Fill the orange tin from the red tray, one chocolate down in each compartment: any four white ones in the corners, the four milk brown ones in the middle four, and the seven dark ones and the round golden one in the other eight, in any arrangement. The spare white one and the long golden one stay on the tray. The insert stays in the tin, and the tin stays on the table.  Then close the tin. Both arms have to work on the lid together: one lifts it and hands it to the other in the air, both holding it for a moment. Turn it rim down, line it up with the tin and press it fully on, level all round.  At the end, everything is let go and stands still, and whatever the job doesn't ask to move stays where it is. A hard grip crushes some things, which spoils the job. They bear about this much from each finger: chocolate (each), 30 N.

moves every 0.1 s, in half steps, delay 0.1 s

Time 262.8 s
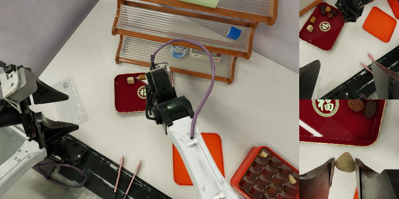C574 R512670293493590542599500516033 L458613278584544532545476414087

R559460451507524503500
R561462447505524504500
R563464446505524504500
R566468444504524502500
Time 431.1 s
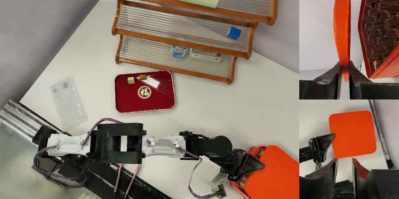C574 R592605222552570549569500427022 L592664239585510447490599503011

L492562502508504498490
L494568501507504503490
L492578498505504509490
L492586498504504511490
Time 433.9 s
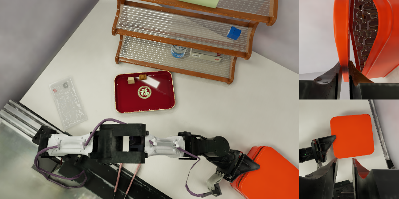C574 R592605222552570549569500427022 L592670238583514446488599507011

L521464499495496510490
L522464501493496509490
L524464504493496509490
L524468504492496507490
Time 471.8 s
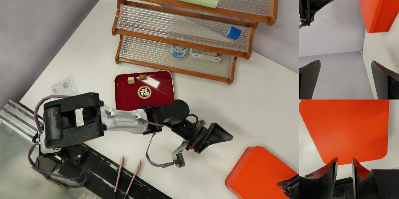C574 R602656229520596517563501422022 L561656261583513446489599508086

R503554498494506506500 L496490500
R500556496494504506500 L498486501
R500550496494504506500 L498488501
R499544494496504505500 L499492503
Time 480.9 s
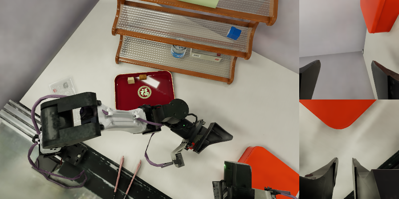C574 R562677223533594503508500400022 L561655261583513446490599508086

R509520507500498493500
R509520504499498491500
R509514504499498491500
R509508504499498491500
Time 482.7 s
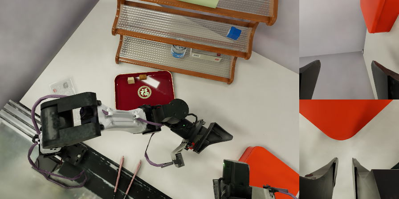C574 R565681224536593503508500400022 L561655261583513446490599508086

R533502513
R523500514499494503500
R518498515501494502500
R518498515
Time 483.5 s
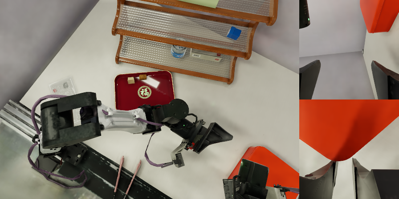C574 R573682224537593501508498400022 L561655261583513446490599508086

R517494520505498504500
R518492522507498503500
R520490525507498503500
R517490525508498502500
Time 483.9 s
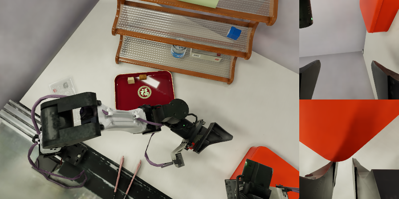C574 R575682223537593500508496400022 L561655261583513446490599508086

R515488526508498502500
R509488527508498502500
R509488527508498502500
R508488525508500502500
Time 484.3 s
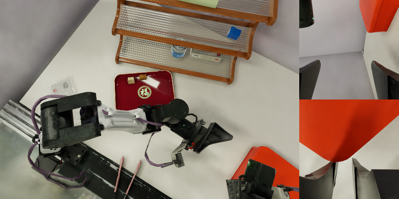C574 R576683223537593499509496400022 L561655261583513446490599508086

R508486528510500501500
R507488524510500501500
R504492519507498500500
R501498509
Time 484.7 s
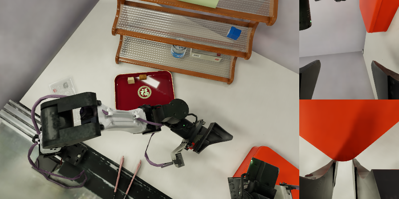C574 R577681226537593502508499400022 L561655261583513446490599508086

R496500500
R496500500
hold
hold
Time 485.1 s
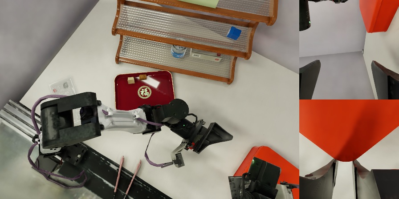C574 R577681227536593503509500400022 L561655261583513446490599508086

hold
R485490498
R472480496
R471458494501496497540
R473438490501494495540
R487420487501492490540
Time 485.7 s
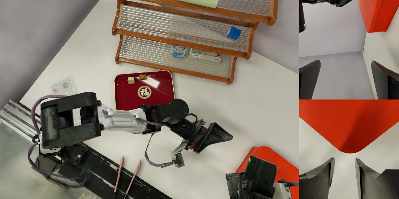C574 R574678228536593505512501401047 L561655261583513446490599508086

R499414482501492486526
R513416476497488483521
R524420467495486480510
R535420465494482478500
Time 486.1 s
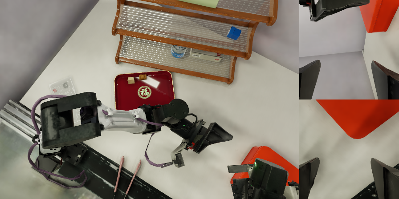C574 R573664230539591513517507402086 L561655261583513446490599508086

R542420465494480475500
R547420465494480475500
R546422468493478474500
R545422470493476474500
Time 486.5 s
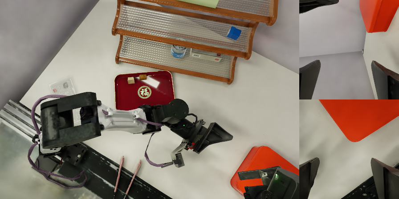C574 R578652228546587520527508404086 L561655261583513446490599508086

R545422473496476474500
R543420474496476474500
R542418477497476476500
R536420483498474478500
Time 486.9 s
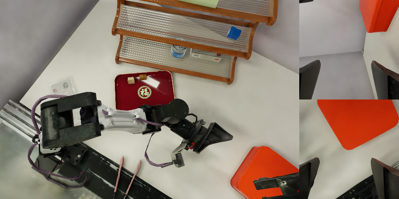C574 R585639225554580526537505407086 L561655261583513446490599508086

R536422486499472479500
R529428487500472481500
R527430491501472483500
R514452496500476488500
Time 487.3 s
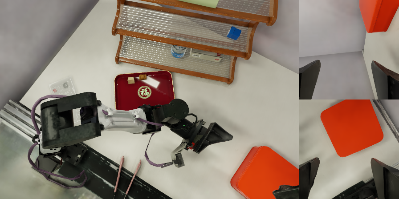C574 R591627223559574532545502411086 L561655261583513446490599508086

R504474500500482493500
R497496502498488497500
R497504502499492498500
R497502502
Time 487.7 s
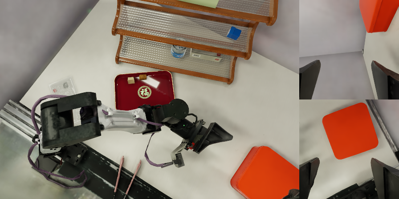C574 R593622223560572536552500414086 L561655261583513446490599508086

hold
hold
hold
R500504500
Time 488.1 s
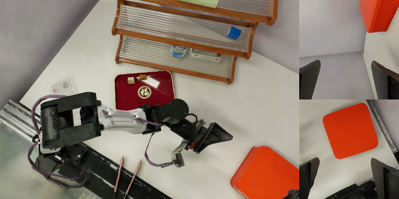C574 R593622223559571537553500415086 L561655261583513446490599508086

R501506502
R501506502
R502504503
R502500503
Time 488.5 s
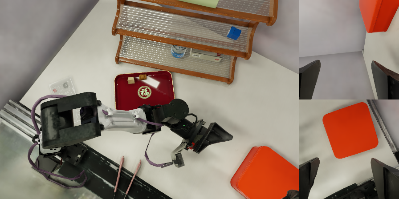C574 R592622222559572537554500416086 L561655261583513446490599508086

hold
hold
hold
hold
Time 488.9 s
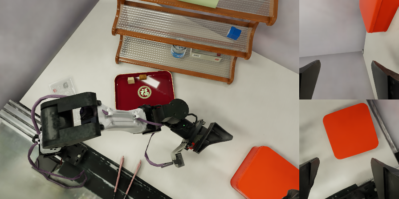C574 R592622223559571538553500416086 L561655261583513446490599508086

hold
hold
hold
hold
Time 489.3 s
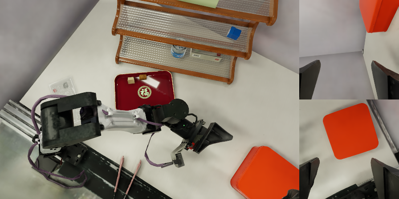C574 R592622223559571538553500416086 L561655261583513446490599508086

hold
hold
hold
hold
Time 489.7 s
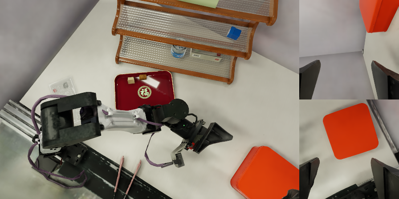C574 R593622223559571538553500416086 L561655261583513446490599508086

hold
hold
hold
hold
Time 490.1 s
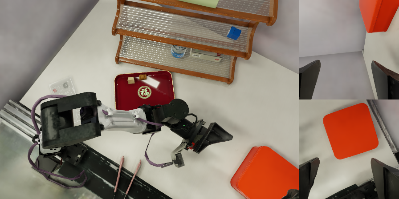C574 R593622223559571538553500415086 L561655261583513446490599508086

done
